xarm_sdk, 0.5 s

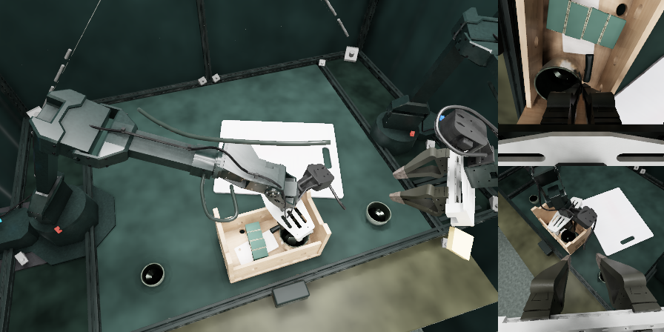R -274 -181 273, 49 58 -65, 76 -65 -1, 43. L -188 -34 69, 5 -25 -97, 98 22 -1, 3. Camera -461 150 705, 56 -19 -81, -31 -95 1
right.set_servo_cartesian([-273.9, -180.7, 272.6, -178.9, -49.6, 48.4])
right.set_gripper_position(666)
left.set_servo_cartesian([-188.4, -33.6, 68.8, -179.6, 14.7, 102.8])
left.set_gripper_position(44)

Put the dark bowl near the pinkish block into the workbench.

right.set_servo_cartesian([-273.9, -180.4, 272.5, -178.9, -49.5, 48.4])
right.set_gripper_position(664)
left.set_servo_cartesian([-187.4, -33.7, 67.3, -179.7, 14.6, 102.9])
left.set_gripper_position(199)
